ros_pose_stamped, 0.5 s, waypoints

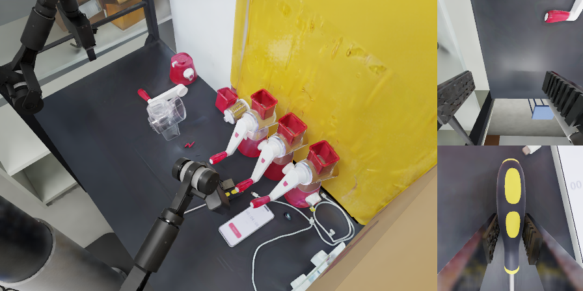R 530 -217 16, 38 -14 -91, -34 -94 0, 26. L 472 433 205, -6 2 -100, -3 -100 -2, 80. Camera 253 -499 947, 35 40 -85, 75 -66 1
right_pose: {position: {x: 0.5299, y: -0.2171, z: 0.0160}, orientation: {x: 0.964, y: -0.169, z: 0.204, w: 0.038}}
right_gripper: {position: 0.0259}
left_pose: {position: {x: 0.4719, y: 0.4333, z: 0.2047}, orientation: {x: -0.999, y: 0.012, z: 0.028, w: 0.010}}
left_gripper: {position: 0.0800}

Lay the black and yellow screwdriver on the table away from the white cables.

right_pose: {position: {x: 0.5107, y: -0.1976, z: 0.0350}, orientation: {x: 0.964, y: -0.167, z: 0.203, w: 0.035}}
right_gripper: {position: 0.0000}
left_pose: {position: {x: 0.4719, y: 0.4335, z: 0.2046}, orientation: {x: -0.999, y: 0.012, z: 0.028, w: 0.011}}
